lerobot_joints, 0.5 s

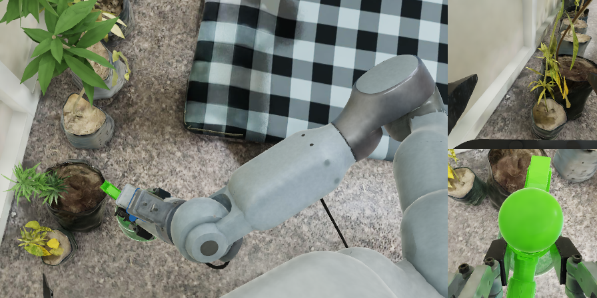R joints -17 65 -69 111 90 -23 63, 324 92 201, 42 32 -85, 60 -80 0, 35. L joints 111 -75 -52 -98 -20 -20 31, 298 340 228, 93 -24 -28, -26 -97 -1, 101. Camera 115 4 1329, 20 -10 -97, -47 -88 0
{"right_j1.pos": -17.5, "right_j2.pos": 64.8, "right_j3.pos": -69.1, "right_j4.pos": 111.2, "right_j5.pos": 89.6, "right_j6.pos": -22.7, "right_j7.pos": 62.6, "right_grip.pos": 35, "left_j1.pos": 111.1, "left_j2.pos": -75.3, "left_j3.pos": -51.7, "left_j4.pos": -98.1, "left_j5.pos": -19.9, "left_j6.pos": -20.4, "left_j7.pos": 31.4, "left_grip.pos": 100}

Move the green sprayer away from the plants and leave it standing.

{"right_j1.pos": -16.7, "right_j2.pos": 64.5, "right_j3.pos": -68.2, "right_j4.pos": 113.4, "right_j5.pos": 91.4, "right_j6.pos": -23.6, "right_j7.pos": 64.5, "right_grip.pos": 0, "left_j1.pos": 111.1, "left_j2.pos": -75.3, "left_j3.pos": -51.7, "left_j4.pos": -98.1, "left_j5.pos": -19.9, "left_j6.pos": -20.4, "left_j7.pos": 31.4, "left_grip.pos": 100}
